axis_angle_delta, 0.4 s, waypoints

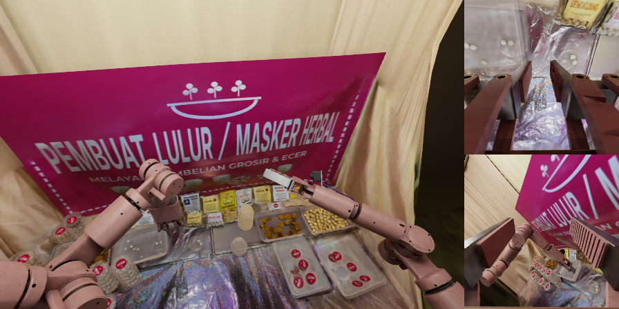R 450 -87 454, 46 88 13, 71 -28 -65, 68. L 488 208 126, 9 0 -100, 24 -97 2, 24. Base. Camera 57 1 833, 77 0 -63, 1 -100 0

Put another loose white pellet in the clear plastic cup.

right position: 0.0 0.0 0.0; gripper: 6.9
left position: -0.2 2.3 2.4; rotation: 0.29 0.32 0.90 3.9; gripper: 2.3
